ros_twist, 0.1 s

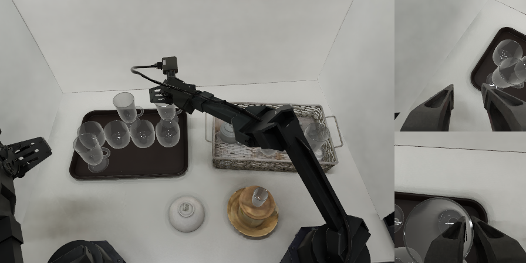R 542 77 133, 58 6 -81, 8 -100 -1, 4. L 232 424 292, 61 36 -71, 51 -86 0, 30. Camera -105 34 832, 58 -4 -81, -7 -100 0

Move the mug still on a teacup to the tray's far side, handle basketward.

right_twist: {linear: {x: 0.009, y: -0.009, z: -0.009}, angular: {x: 0.09, y: 0.08, z: 0.00}}
right_gripper: {position: 0.000}
left_twist: {linear: {x: 0.000, y: 0.000, z: 0.000}, angular: {x: 0.00, y: 0.00, z: 0.00}}
left_gripper: {position: 0.031}
